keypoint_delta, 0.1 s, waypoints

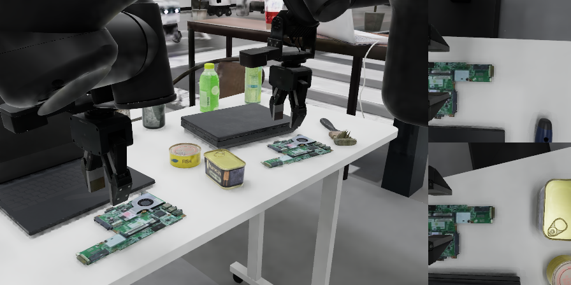R 165 308 909, -2 100 -1, -54 0 84, 53. L -162 311 573, 0 100 -1, -73 1 69, 54. Camera 413, 0 37 93, 100 0 0

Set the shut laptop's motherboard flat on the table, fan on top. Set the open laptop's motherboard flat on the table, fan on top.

done
